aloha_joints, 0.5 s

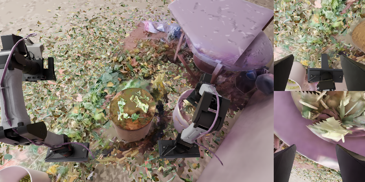R joints -25 93 51 -32 10 112, 308 -450 319, 18 -28 -94, -63 71 -33, 72. L joints 12 85 111 -87 5 9, 274 360 602, 50 2 -87, 2 -100 -1, 87. Camera -162 -48 1218, 50 -3 -86, -3 -100 2
[0.213, 1.480, 1.935, -1.515, 0.084, 0.165, 1.00, -0.432, 1.616, 0.893, -0.558, 0.175, 1.962, 0.83]

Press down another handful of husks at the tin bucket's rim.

[0.213, 1.480, 1.935, -1.515, 0.084, 0.165, 1.00, -0.414, 1.588, 0.890, -0.555, 0.223, 1.954, 0.62]
